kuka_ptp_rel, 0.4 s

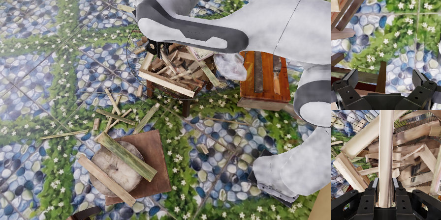R joints -20 19 22 -82 -9 93 -21, 627 -312 385, -11 -4 -99, -36 -93 7, 19. L joints -1 -41 -1 -154 1 111 44, 322 274 317, -2 2 -100, -100 2 2, 85. Camera 321 63 987, 24 -30 -92, -80 -60 -2

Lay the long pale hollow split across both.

R: PTP_REL {A1 0.90, A2 0.12, A3 -1.03, A4 0.42, A5 0.30, A6 -0.38, A7 -0.06}
R: GRIP(0.3)
